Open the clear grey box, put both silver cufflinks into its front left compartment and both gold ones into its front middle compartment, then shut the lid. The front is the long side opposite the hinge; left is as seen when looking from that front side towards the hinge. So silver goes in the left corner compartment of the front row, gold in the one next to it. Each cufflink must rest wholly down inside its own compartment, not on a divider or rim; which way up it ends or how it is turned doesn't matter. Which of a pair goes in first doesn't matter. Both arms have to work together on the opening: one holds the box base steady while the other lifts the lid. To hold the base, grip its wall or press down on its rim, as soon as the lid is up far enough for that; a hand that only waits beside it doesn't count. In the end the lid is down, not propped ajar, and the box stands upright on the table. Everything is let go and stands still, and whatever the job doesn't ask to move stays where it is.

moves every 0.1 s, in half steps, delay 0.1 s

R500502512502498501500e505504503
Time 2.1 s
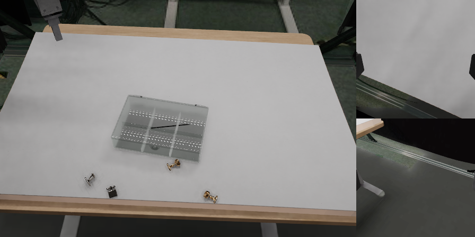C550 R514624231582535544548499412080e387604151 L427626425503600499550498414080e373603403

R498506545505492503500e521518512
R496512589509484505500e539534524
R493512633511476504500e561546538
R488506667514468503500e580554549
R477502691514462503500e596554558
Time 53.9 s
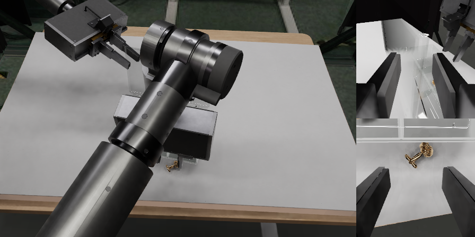C550 R500639340503599513597500477036e472582256 L481613382579525443443492418023e343585440

R500506500
R498506499
R499506497
R501506498498500499500
R501504498
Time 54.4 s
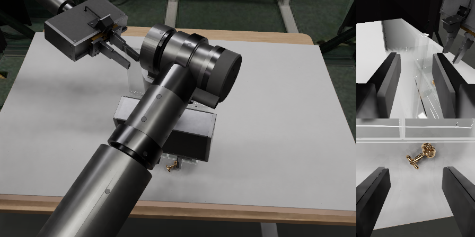C550 R500640340503599514597500477036e471582256 L481613382579525443443492418023e343585440

R500504500
R500506500
R501506498
R501504498
hold
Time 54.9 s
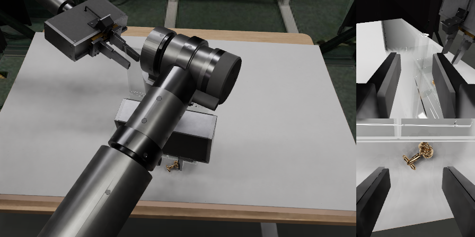C550 R500641340504599513597500477036e471582256 L481613382579525443443492418023e343585440

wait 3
R503510506498494499506
R508518511498490499506
R506520510498494499500
R504522509
R502516505
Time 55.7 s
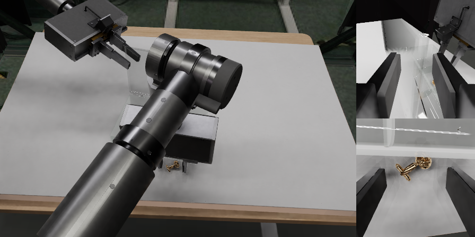C550 R502646341504599512598499481042e471581257 L481613382579525443443492418023e343585440

R499510502
R499508502
R498506499
R498504499500498500495
R500500500500498500495
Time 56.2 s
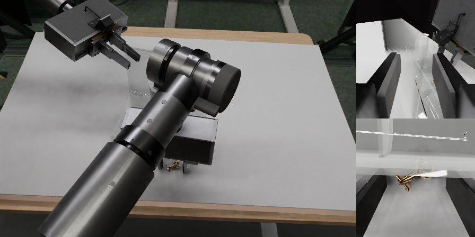C550 R502648342504599512598498482041e471580258 L481613382579525443443492418023e343585440

R500500500500500500494
R500500500500500500494
R500500500500500500494
R500500500500500500494
R500500500500500500494
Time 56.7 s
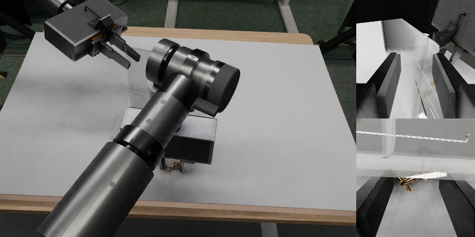C550 R502648342504599512599498483031e470580258 L481613382579525443443492418023e343585440

R500500500500500500494
R500500500500500500494
R500500500500500500494
R500500500500500500495
R500500500500500500495
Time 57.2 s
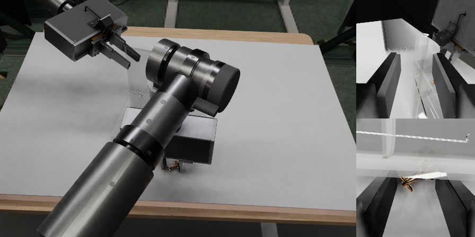C550 R502648342504599512599498483027e471581258 L481613382579525443443492418023e343585440

R499500493500490500507
R497500485498480499500
R497500480497478496500
R498500483497476496500
R499502481496476498500
R499500481496478498500
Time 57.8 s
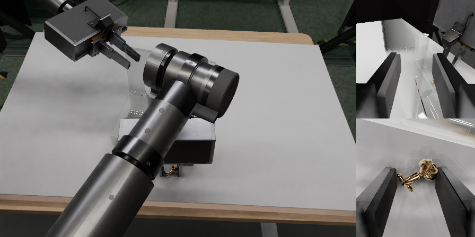C550 R501648338503599511600496505027e471583255 L481613382579525443443492418023e343585440

R500500488499488497500
R500500496501498498514
R500502500500500500512
hold
hold
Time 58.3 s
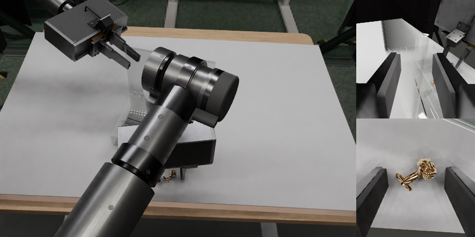C550 R501648336504599511599495511039e472584253 L481613382579525443443492418023e343585440

hold
hold
R501494503499514502500
R503488504499528502500
R503486506501530503500
R502486508500528504500
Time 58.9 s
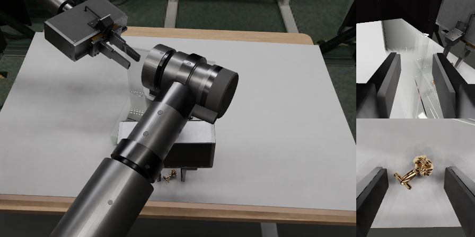C550 R501647336504599509600496497039e472583254 L481613382579525443443492418023e343585440

R502484505498528504495
R502484505499530502495
R502486508499530502500
R502486508498528504500
R501484507500528504500
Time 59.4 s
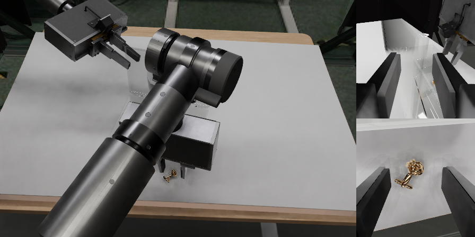C550 R502644337504600507595498468035e471580258 L481613382579525443443492418023e343585440

R503484506501530503500
R503492504500516500500
hold
hold
hold
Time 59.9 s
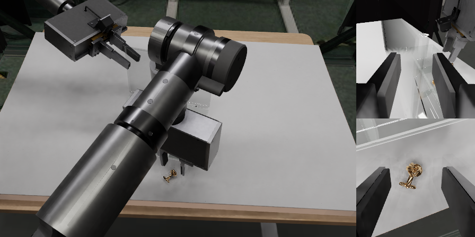C550 R503641338504600506588500453035e471577260 L481613382579525443443492418023e343585440

R497510501498504499495
R497522501496508498495
R496528500
R496528498
R498518499
R498512499
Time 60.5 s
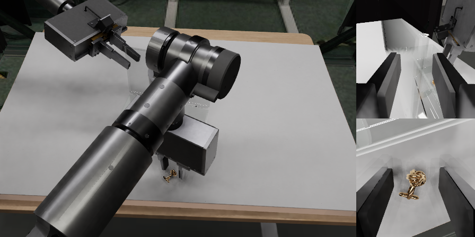C550 R502646339504600505587499450032e470577261 L481613382579525443443492418023e343585440

R500508500
R500506500
R498502499500500500495
R498500499500500500495
R500502500500500500492
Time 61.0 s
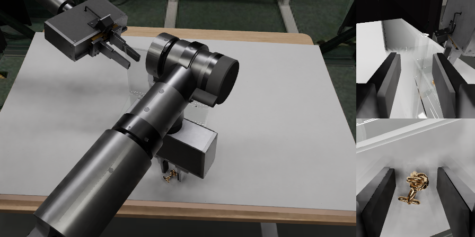C550 R502648338504600505587499450028e469578261 L481613382579525443443492418023e343585440

R500500500500500500492
R501500498500500500492
R500500500500500500492
R500500500500500500492
R500500500500500500493
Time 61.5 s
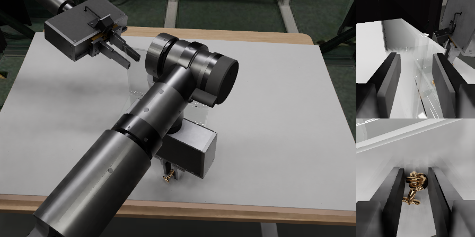C550 R502648338504600505587499450015e469578261 L481613382579525443443492418023e343585440

R500500500500500500494
R500500500500500500495
R500500500500500500495
R502490501500500500506
R503480499
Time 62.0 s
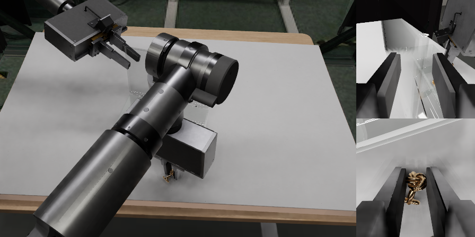C550 R502648338504600504587499450013e469578261 L481613382579525443443492418023e343585440

R502478501
R504478502
R504476502503494499500
R504476502504490497500
R502478501507482495500
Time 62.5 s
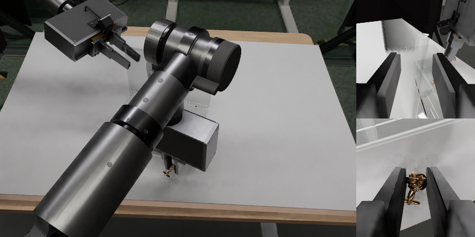C550 R502642338505600505588498453013e470577260 L481613382579525443443492418023e343585440

R500480500510474494500
R501482498509474491500
R502482496509474491500
R501480498510472494500
R502480496511472492500
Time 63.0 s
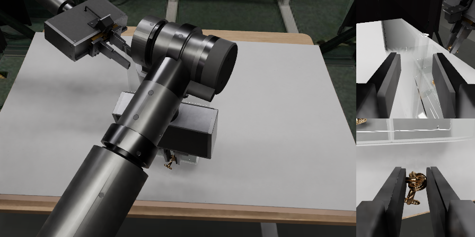C550 R502636339508598516597496476013e472583254 L481613382579525443443492418023e343585440

R502490496505486496500
hold
hold
hold
hold
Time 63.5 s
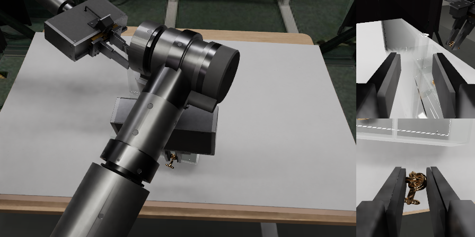C550 R502634339509598520599494485013e473585252 L481613382579525443443492418023e343585440

R494500524503494499500e496490511
R479498575506484497500e487466541
R466496607507478495500e477448563
R469492586505482496500e478454552
R482494536502494496500e489478524
R493498508
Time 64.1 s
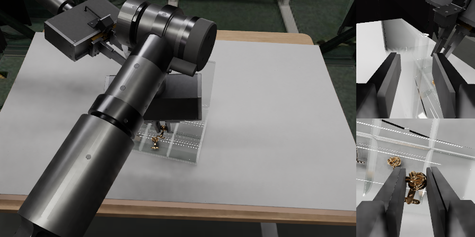C550 R497633356509596526600491497013e469578261 L481613382579525443443492418023e343585440

hold
hold
hold
R500510500
R500520500
R498524499
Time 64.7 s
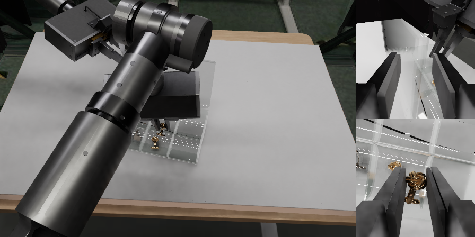C550 R497635357510596526600491497013e469578261 L481613382579525443443492418023e343585440

R499526497
R499526497
R499522497
R499516497
R500506500
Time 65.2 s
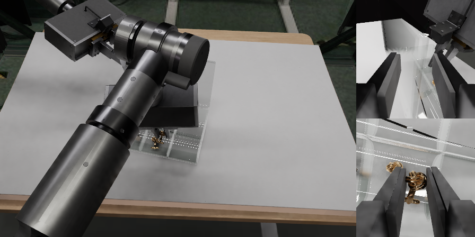C550 R496640357510596526600491497013e468580260 L481613382579525443443492418023e343585440

R500502500
R500500500500500500514
hold
R500500500500500500494
R500500500500500500492
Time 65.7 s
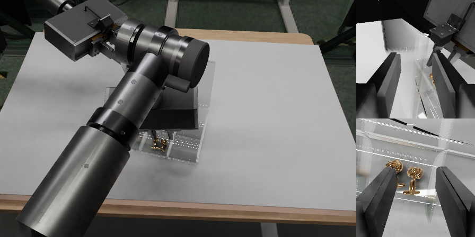C550 R496641356509596526600491497021e468580260 L481613382579525443443492418023e343585440

hold
hold
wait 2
R502490501
R501482503
R498480504
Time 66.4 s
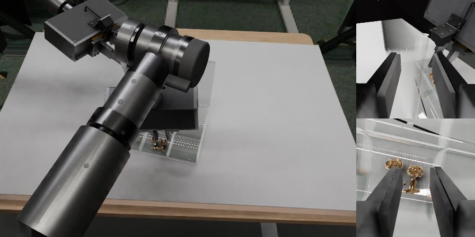C550 R497640356510596525600491497019e468579260 L481613382579525443443492418023e343585440

R494480503
R491480504
R491480504
R491480504500498500513
R489480503500498500513
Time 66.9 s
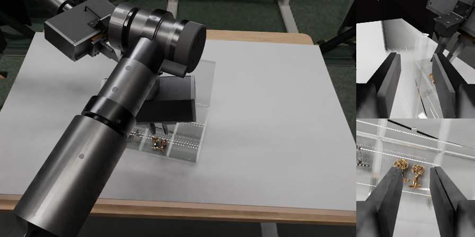C550 R495636356510596525600491497024e468578261 L481613382579525443443492418023e343585440

R495486502
R499496502
hold
hold
R499496493500500500508 L496498491513502493500
R498492487500500500508 L492496482525504488500
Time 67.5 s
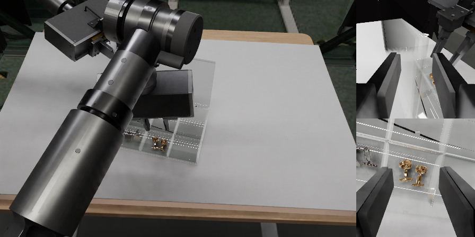C550 R494633357510596525600490498035e468578261 L481614381579525444443495418023e343584440

R498490487500502500510 L490498476527504488500
R497492485500502500509 L492502473529504489500
R497492485500500500510 L491506475526504489500e490524485
R497494485500500500508 L490508472525504488500e472576451
R499492486500500500510 L493510471522500489500
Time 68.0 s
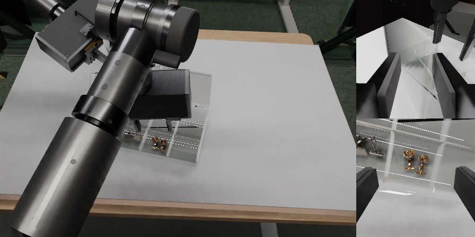C550 R492630353510596525600491498055e469580259 L479614375581530449442525423023e342583441

R499492486500500500509 L492514468525502488500
R497492485500500500511 L494510469525504488500
R498494483500500500509 L495512472526504489500
R498494483500500500510 L496512475526504489500
R497494485500500500508 L494514474526504489500
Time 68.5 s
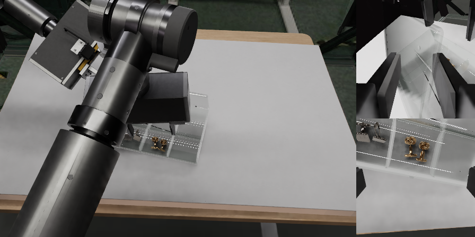C550 R492628349510596525600490498075e470583257 L478617369582534455443548433023e339597430

R497494485 L494514474525504488500
R498496483 L494516474522504489500
R498496483 L495518477524506490500
R496496482 L495520479525506491500
R495496484 L496522482525504491500
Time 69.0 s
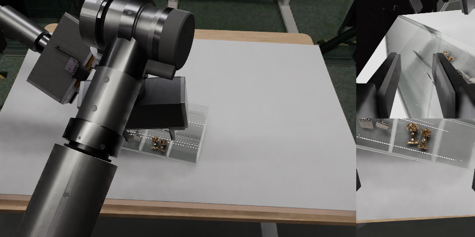C550 R491626344510596525600490498079e471586253 L477621364585536461448571453023e337604421

R497496485 L495522484524504493500
R498498483 L495524484524506493500
R496498482 L498522483525508491500
R496496482 L497524485527504492500
R496496482 L496526486528502495500
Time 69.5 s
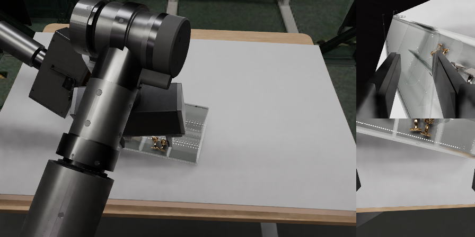C550 R489625340510596525600490498079e471588251 L476626360586538466453585475023e336609415

R498496483 L496526486528502495500
R497498485 L497524489526500494500
R498492492 L488512493514500496500
R499486497 L478502499
R500484500 L476498507
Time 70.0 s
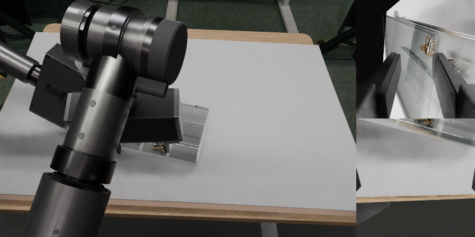C550 R489624336510597524600491498079e472589249 L473631358587541473456589490023e333612409

R502482501 L476498507
R502482501 L477494505
R499482502 L478490506
R499484502 L484484505
R501484503 L487480502
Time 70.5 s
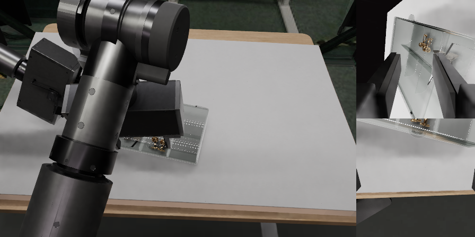C550 R489620336510597524600491498079e473587250 L468629360587540473456589491023e328611411

R502482501 L493476501500500500517
R500482500 L495474502500500500517
R499482502 L495474502500500500524
R499482502 L496476500500500500520
R499484502 L496474500500500500525
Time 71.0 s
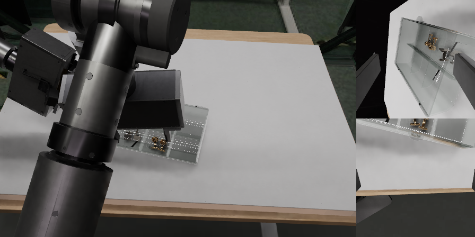C550 R489615336510597524600491498079e473585251 L466623360587541473455589491060e328610413

R501484503 L496472500500500500520
R502490501 L497484501500500500505
L500496500
hold
hold
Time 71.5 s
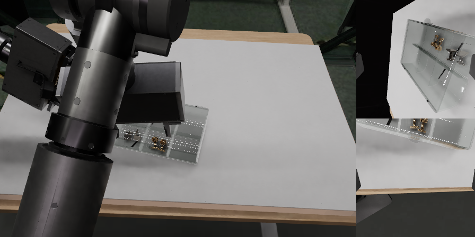C550 R489613337510596525600490498079e474584252 L465620360587541473455589491080e329610414

hold
hold
hold
hold
hold
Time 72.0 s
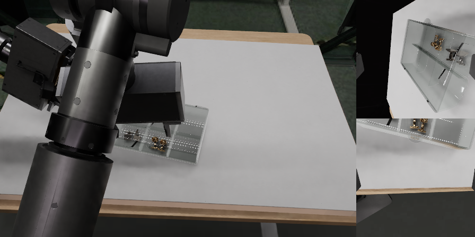C550 R489613337510596525600490498079e474584252 L465620360587541473455589491080e329610414

hold
hold
hold
hold
hold
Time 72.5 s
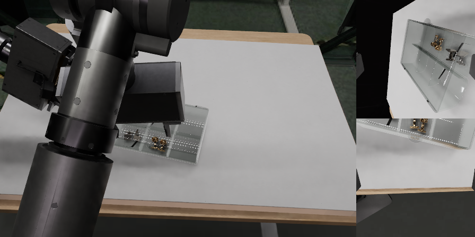C550 R489613337510596525600490498079e474584252 L465620360587541473455589491080e329610414

done
